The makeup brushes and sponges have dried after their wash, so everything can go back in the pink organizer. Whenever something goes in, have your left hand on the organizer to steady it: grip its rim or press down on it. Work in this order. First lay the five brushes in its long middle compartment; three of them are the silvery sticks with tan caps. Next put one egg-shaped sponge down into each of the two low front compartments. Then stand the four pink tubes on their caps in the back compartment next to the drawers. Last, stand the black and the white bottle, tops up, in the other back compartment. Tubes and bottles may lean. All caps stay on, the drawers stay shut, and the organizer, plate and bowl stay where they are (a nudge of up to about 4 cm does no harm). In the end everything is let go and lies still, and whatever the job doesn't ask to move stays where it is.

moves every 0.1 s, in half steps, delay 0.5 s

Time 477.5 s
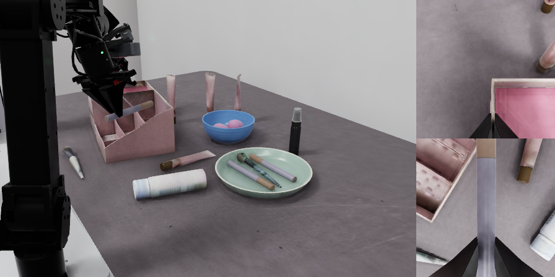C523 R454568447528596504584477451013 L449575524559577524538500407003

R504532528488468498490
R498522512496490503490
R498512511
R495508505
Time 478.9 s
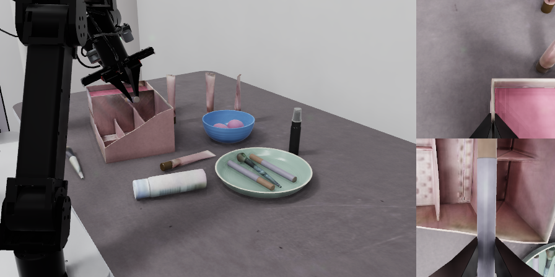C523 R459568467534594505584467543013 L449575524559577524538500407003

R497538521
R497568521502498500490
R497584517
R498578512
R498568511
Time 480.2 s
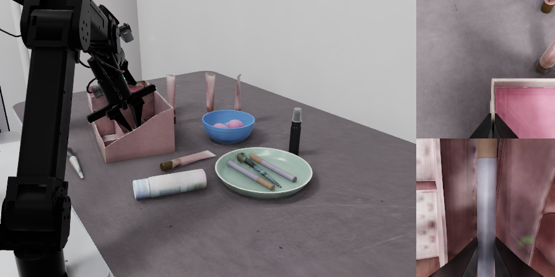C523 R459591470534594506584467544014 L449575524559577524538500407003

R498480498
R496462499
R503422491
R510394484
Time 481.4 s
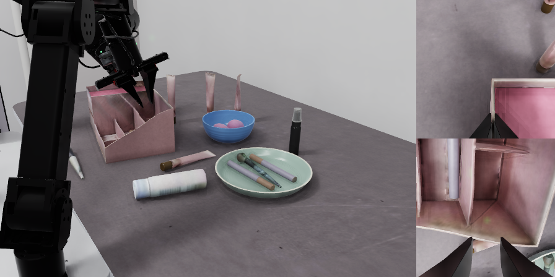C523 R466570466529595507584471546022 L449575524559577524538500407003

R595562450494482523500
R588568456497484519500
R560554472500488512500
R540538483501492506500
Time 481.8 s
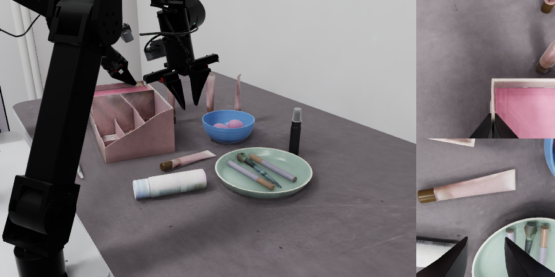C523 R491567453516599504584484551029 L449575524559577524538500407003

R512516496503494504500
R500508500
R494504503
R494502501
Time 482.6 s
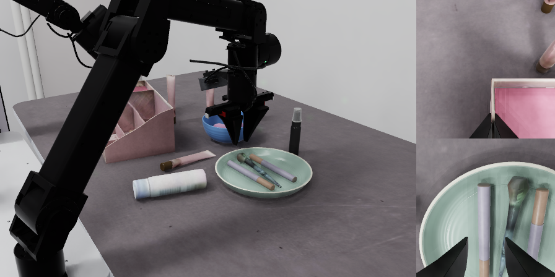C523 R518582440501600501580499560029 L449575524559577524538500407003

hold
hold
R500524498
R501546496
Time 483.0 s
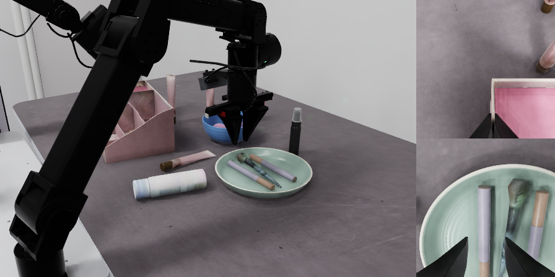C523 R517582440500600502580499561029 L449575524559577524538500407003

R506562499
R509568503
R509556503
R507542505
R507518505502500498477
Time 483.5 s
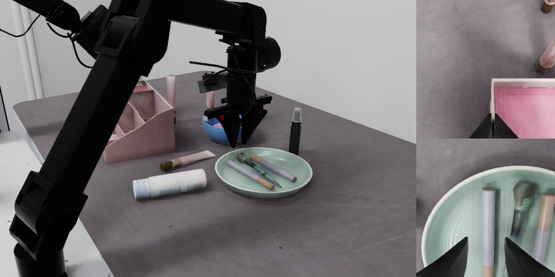C523 R516585440499600501579501561029 L449575524559577524538500407003

R505504503502500498477
R502496502500500498489
R502496502500500498494
R502496502500500498494
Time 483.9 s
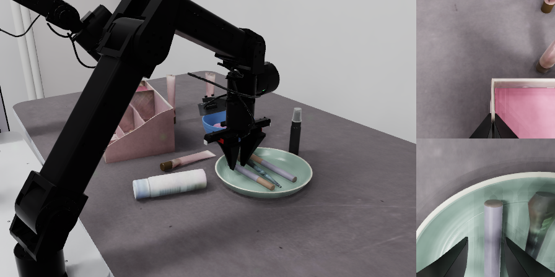C523 R517596439498600500580501561029 L449575524559577524538500407003

R502498502500500498494
R504496501
R504496501
R502498500
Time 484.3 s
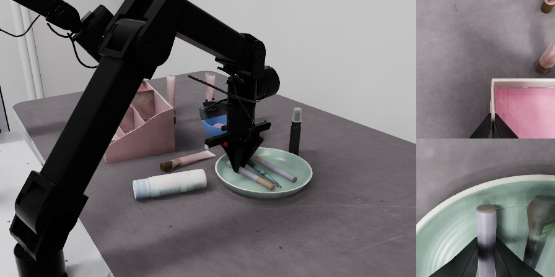C523 R517598439499600501579501561013 L449575524559577524538500407003

hold
hold
R500482500
R500462500
R472430515504502497490
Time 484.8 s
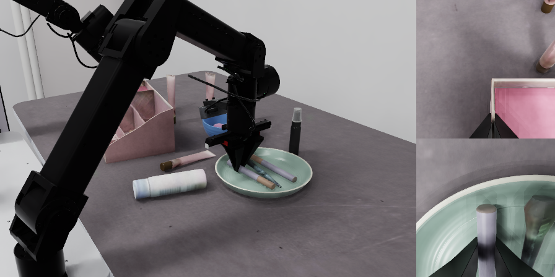C523 R517598440499600501579500561013 L449575524559577524538500407003

R444408529505504495490
R417398550511510490490
R406404556514518488490
R398418557520524487490
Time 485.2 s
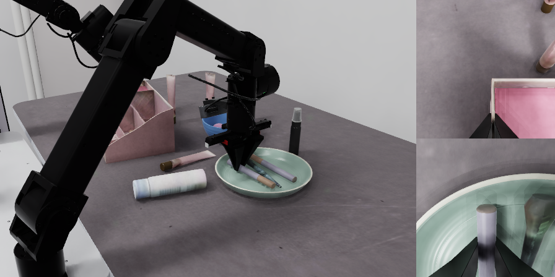C523 R517597440499600500579500561013 L449575524559577524538500407003

R396426559526526488490
R393440566531526491490
R392448572536526494490
R389466577536526500490
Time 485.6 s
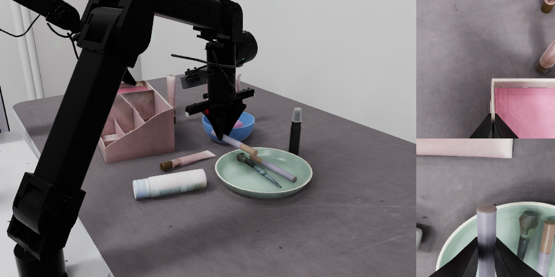C523 R509582445503600504580495560013 L449575524559577524538500407003

R387476579539526506490
R387494579536524508490
R391506578530520509490
R421508561519514505490
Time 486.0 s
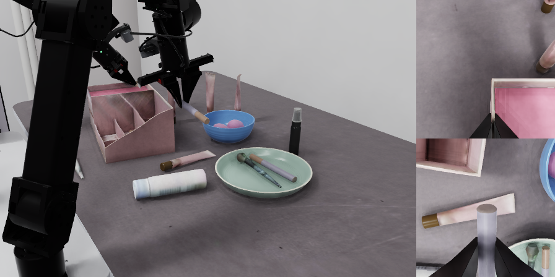C523 R484567459513597519586479547013 L449575524559577524538500407003

R448510545511510502490
R482500525508508501490
R503492516508506499490
R506490511506504499490
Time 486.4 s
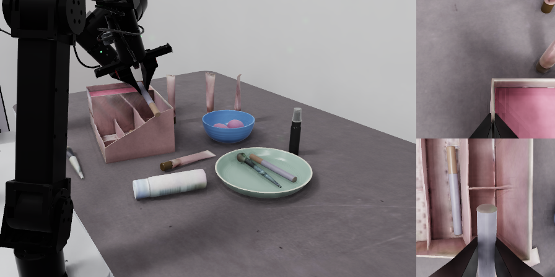C523 R461564472513592536591474533013 L449575524559577524538500407003

R506492509506504499490
R506492509506504499490
R505494507506502499490
R503494506
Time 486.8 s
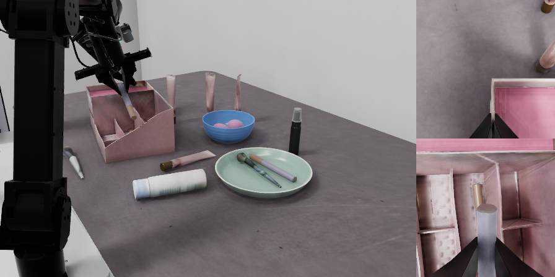C523 R451567478512591540593475529013 L449575524559577524538500407003

R503496504
R502496502
hold
hold
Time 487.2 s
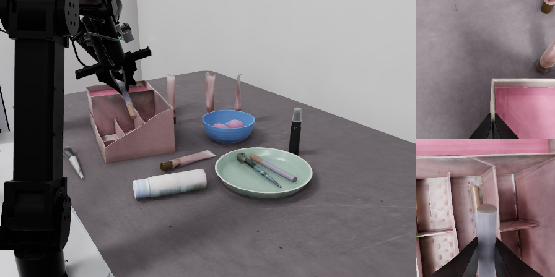C523 R451567479513590541593475527013 L449575524559577524538500407003

hold
hold
hold
R496516515500502498490
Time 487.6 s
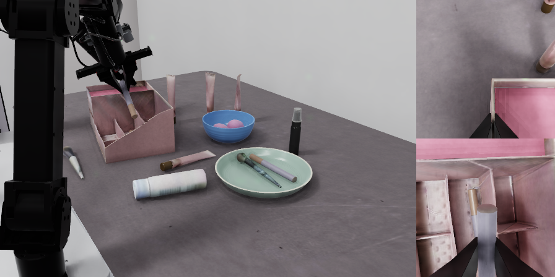C523 R451566480513590542593474527013 L449575524559577524538500407003

R493532530502502498490
R493564530503502495490
R493584519
R498586511
R497578509
R497556509
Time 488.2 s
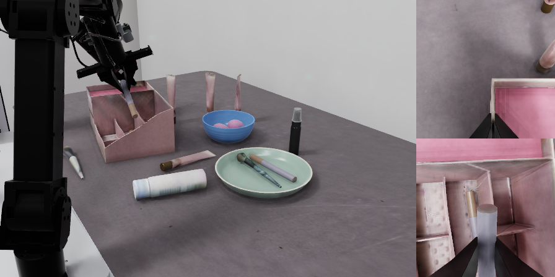C523 R452566480514590542593474526013 L449575524559577524538500407003

R499540506
R499520504502500500514
R498508502500500500509
R498504500500500500506
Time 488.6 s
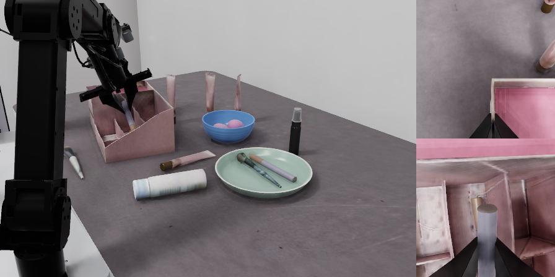C523 R451582483516589543592472525013 L449575524559577524538500407003

R498506500
R498506500
R498506498
R498504498
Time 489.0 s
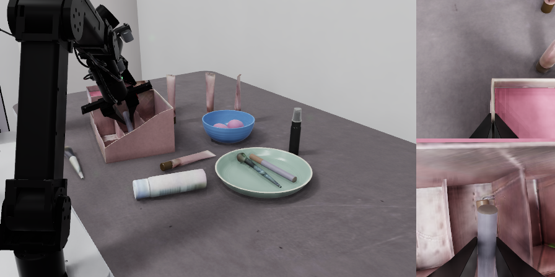C523 R451588484516588544592471525018 L449575524559577524538500407003

R500504498
R498504498
R497482496
R497460494
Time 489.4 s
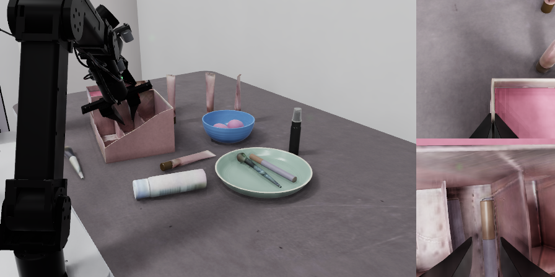C523 R451588484516588544592471525022 L449575524559577524538500407003

R513424482
R528396471500500498500
R569408452491498495505
R603432437483494493505
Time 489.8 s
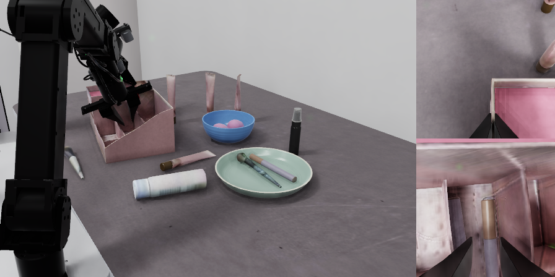C523 R451588484516589544592471525022 L449575524559577524538500407003

R624462426472490492508
R623472424468486493506
R618484425467482497508
R620498424465480499505
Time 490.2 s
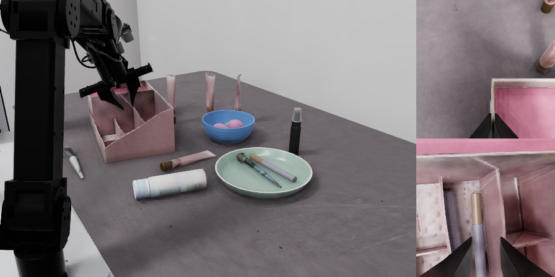C523 R453574481516588544592470525022 L449575524559577524538500407003

R620512424466478505500
R618518426469478509500
R614526427474478514500
R610532428477478518500
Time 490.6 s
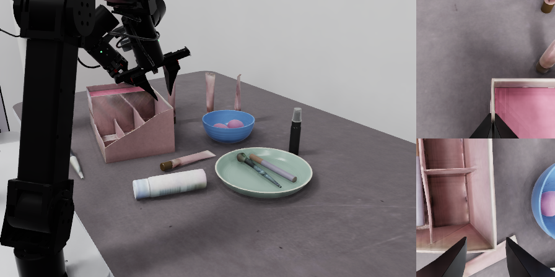C523 R478566468520593530590470532032 L449575524559577524538500407003

R606542430481478519500
R603550433485480521500
R599558438489482520500
R596562440493486517500
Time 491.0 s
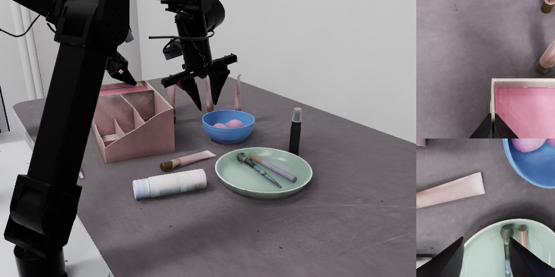C523 R501568457517597515587478543035 L449575524559577524538500407003

R566548455496490513500
R538532470500492510500
R509510491501494506500
R495502497503496506500
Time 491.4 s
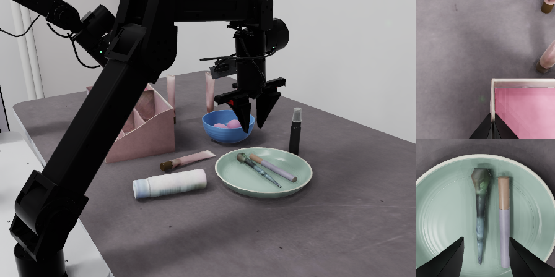C523 R527578442507600503584493554035 L449575524559577524538500407003

R490498500501496506500
R492498499501496506500
R492496499
R489500498501498506500
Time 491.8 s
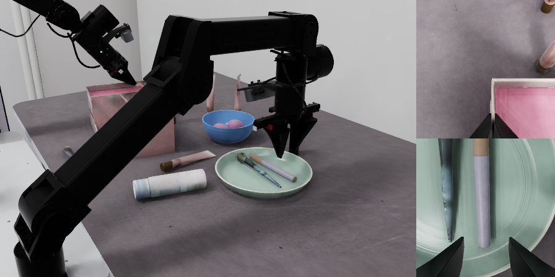C523 R541586434502600501582498557035 L449575524559577524538500407003

R492500499
hold
R500496500
hold
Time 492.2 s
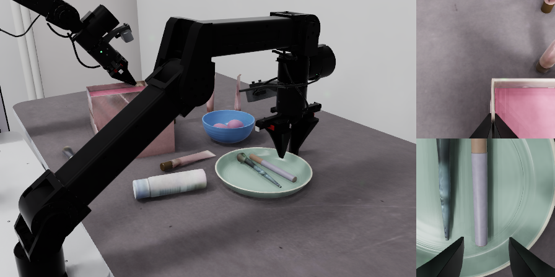C523 R541586434502600501582498558035 L449575524559577524538500407003

hold
hold
hold
R500514500
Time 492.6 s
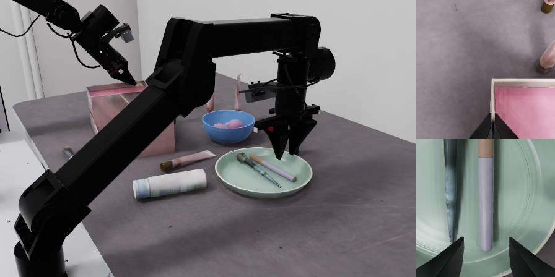C523 R540587434499600501581500558035 L449575524559577524538500407003

R502530498
R506544499
R506550501
R507542503
R507532505
R505516503502500498471
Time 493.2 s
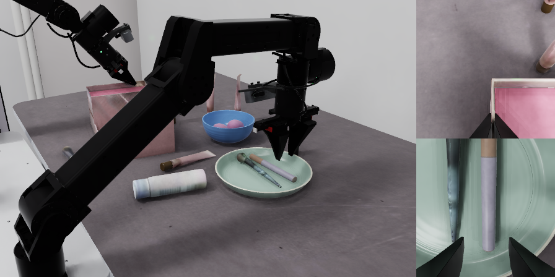C523 R540588434499600501581501558035 L449575524559577524538500407003

R502506502500500498471
R502500502500500500484
R500500500500500500494
R500502500500500500494
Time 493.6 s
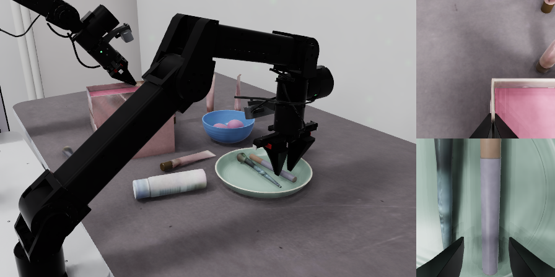C523 R540596433499600501581501558035 L449575524559577524538500407003

R500506500500500500494
R500502500
hold
hold
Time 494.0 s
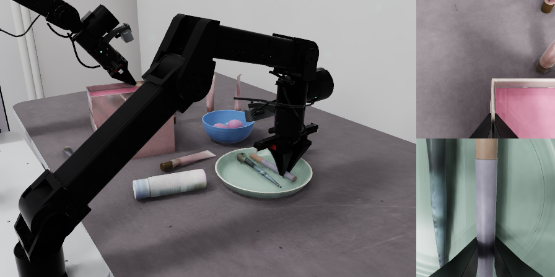C523 R541597434499600502581500558013 L449575524559577524538500407003

hold
R500480500
R498460500
R465432512
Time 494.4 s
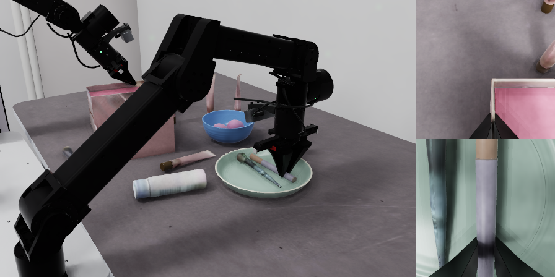C523 R540598434499600501581500558013 L449575524559577524538500407003

R430418521498502498490
R398410536499506494490
R387416542498510490490
R383428541498514488490
